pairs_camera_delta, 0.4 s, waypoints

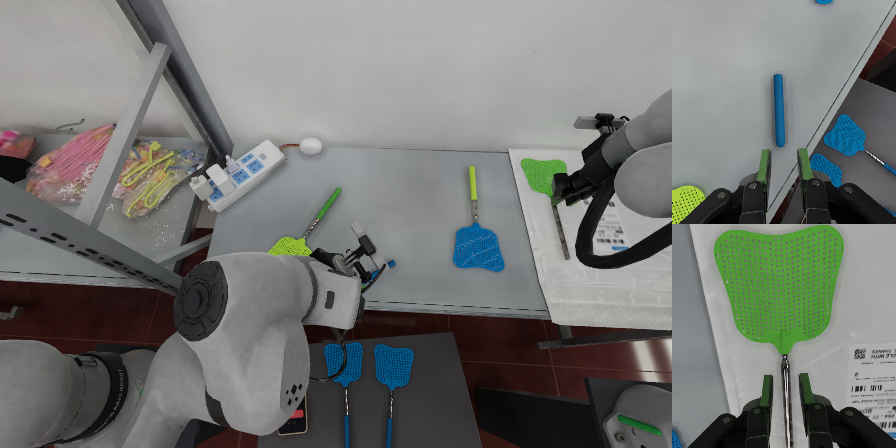R 501 -55 681, 3 36 93, 100 5 -5, 27. L 32 109 578, 45 12 88, 52 77 -37, 27. Camera 654, -3 -42 -91

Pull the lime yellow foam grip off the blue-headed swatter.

R: position x=-2 y=-1 z=-22 rotation rx=-1.9 ry=-9.0 rz=-24.2 grip=+1 | L: position x=+0 y=+0 z=+0 rotation rx=-0.1 ry=+0.0 rz=+0.0 grip=-1
